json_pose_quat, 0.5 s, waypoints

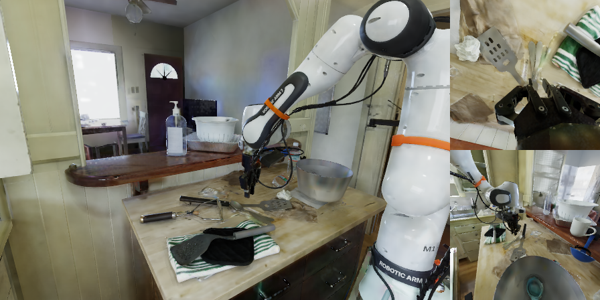R 485 -43 92, 0 0 -100, -14 99 0, 30. Camera 16 638 488, 64 -72 -26, -74 -67 3
{"arm": {"position": [0.485, -0.043, 0.092], "rotation": [0.000, 0.071, -0.997, 0.002], "gripper": 0.030}}

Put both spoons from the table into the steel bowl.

{"arm": {"position": [0.484, -0.042, 0.016], "rotation": [0.001, 0.062, -0.998, 0.002]}}
